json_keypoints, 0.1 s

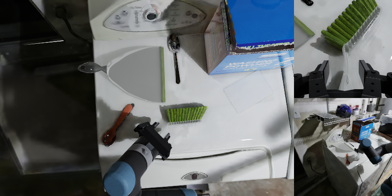R 395 21 48, 42 -43 -80, -75 -66 -4, 43. Camera 378 64 928, 15 0 -99, -6 -100 0
{"arm": {"points": [345.0, 72.1, 144.6, 418.5, 41.5, 49.5, 371.7, 0.1, 47.2]}}

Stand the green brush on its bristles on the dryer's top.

{"arm": {"points": [345.3, 70.1, 139.4, 418.7, 39.4, 44.3, 371.8, -1.9, 42.0]}}
